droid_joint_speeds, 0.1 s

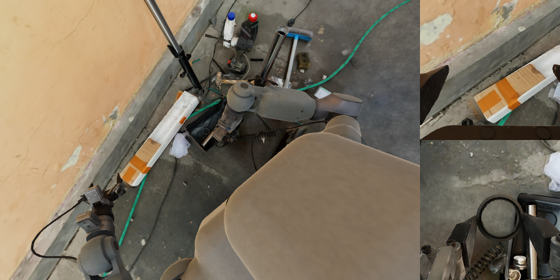R joints -49 43 -5 116 -23 -28 -85, 285 -128 253, -10 33 -94, 97 25 -1, 50. L joints 104 -43 -56 -126 -48 35 6, 425 328 378, 79 -23 -57, -27 -96 1, 101. Camera 121 65 1198, 20 -16 -96, -62 -78 0

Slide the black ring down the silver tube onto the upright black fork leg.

[0.54, -0.79, -0.01, 0.17, 1.00, -0.01, 0.04, 0.61, 0.00, 0.00, 0.00, 0.00, 0.00, 0.00, 0.00, 0.00]
